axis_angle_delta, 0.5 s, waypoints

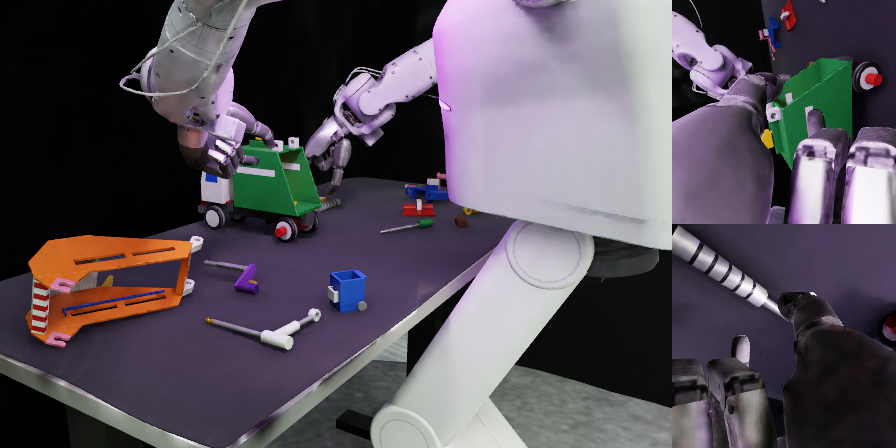R 556 -185 53, -3 4 -100, -100 -1 3, 39, tips -42 -71 201, -39 -119 200, -18 -75 99, 1 -78 91, 19 -87 80. L 439 152 185, -37 -81 -46, 77 1 -64, 34, tips -45 74 198, -43 117 198, -17 75 101, 3 76 93, 21 82 84. Camera -227 922 338, 54 -80 -26, -83 -56 0

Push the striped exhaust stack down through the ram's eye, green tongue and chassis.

right position: 0.3 -0.3 -0.6; rotation: -0.80 -0.57 0.20 2.2; gripper: 3.9
left position: -0.6 0.6 -0.2; rotation: 0.13 0.99 -0.07 2.5; gripper: 3.6; thumb: 0.0 0.0 0.0
